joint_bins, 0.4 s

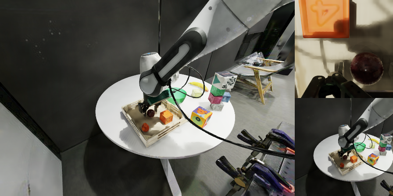R joints 22 53 -5 -87 6 140 18, 670 206 31, 0 -1 -100, 5 100 -1, 76. Camera 277 484 476, 69 -45 -57, -57 -82 -4

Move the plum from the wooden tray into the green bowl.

128 128 128 128 128 128 128 207
